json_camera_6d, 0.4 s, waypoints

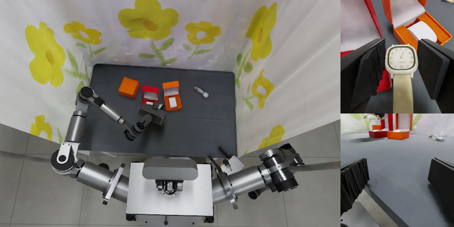R 269 237 1266, -62 -69 37, 78 -60 19, 72. L -64 -44 1258, 27 -36 89, 91 39 -12, 34. Camera 1301, 0 -30 -95
{"right": {"position": [0.269, 0.237, 1.266], "rotation": [-0.090, -0.405, -0.910, 0.780, -0.597, 0.189], "gripper": 0.072}, "left": {"position": [-0.064, -0.044, 1.258], "rotation": [0.301, -0.848, -0.435, 0.915, 0.386, -0.119], "gripper": 0.034}}

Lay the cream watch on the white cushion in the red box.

{"right": {"position": [0.269, 0.237, 1.266], "rotation": [-0.090, -0.405, -0.910, 0.780, -0.597, 0.189], "gripper": 0.072}, "left": {"position": [-0.119, -0.069, 1.284], "rotation": [0.163, -0.893, -0.419, 0.975, 0.210, -0.067], "gripper": 0.029}}
